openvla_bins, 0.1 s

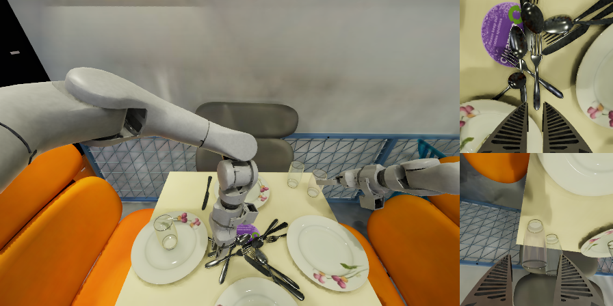R 417 115 781, -18 16 97, -97 14 -20, 91. L -44 330 615, -19 84 51, 36 54 -76, 28. Base. Camera 692, 0 -81 -58

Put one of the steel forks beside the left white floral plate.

128 128 128 128 128 128 196 125 141 131 124 126 128 61 128 128 128
